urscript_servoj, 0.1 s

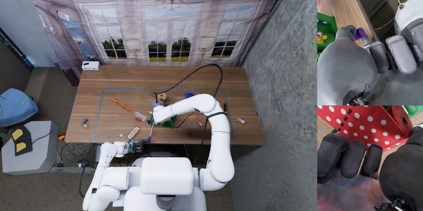R joints 48 -6 -124 -105 75 -59 -34, 525 56 113, -1 -9 -100, -98 20 0, 78, tips -78 -117 234, -76 -211 234, -26 -135 139, -12 -144 129, 5 -151 122. L joints 82 25 -8 -138 -74 78 36, 311 92 56, 6 -97 -25, 4 26 -97, 14, tips -65 157 216, -66 180 217, -32 147 125, -13 153 117, 9 153 118. Camera -107 31 1335, 48 0 -88, 1 -100 1
servoj([0.8325, -0.1076, -2.1633, -1.8393, 1.3119, -1.0360, -0.5947]) # right
rq_move(43) # right
set_thumb([-0.078, -0.117, 0.234]) # right
set_index([-0.076, -0.211, 0.234]) # right
set_middle([-0.026, -0.135, 0.139]) # right
set_ring([-0.012, -0.144, 0.129]) # right
set_little([0.005, -0.151, 0.122]) # right
servoj([1.4276, 0.4329, -0.1361, -2.4010, -1.2838, 1.3693, 0.6311]) # left
rq_move(217) # left
set_thumb([-0.065, 0.157, 0.216]) # left
set_index([-0.066, 0.180, 0.217]) # left
set_middle([-0.032, 0.147, 0.125]) # left
set_ring([-0.013, 0.153, 0.117]) # left
set_little([0.009, 0.153, 0.118]) # left

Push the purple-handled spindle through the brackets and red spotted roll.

servoj([0.8248, -0.1043, -2.1687, -1.8325, 1.3078, -1.0316, -0.5938]) # right
rq_move(159) # right
rq_move(255) # left
set_index([-0.065, 0.180, 0.217]) # left
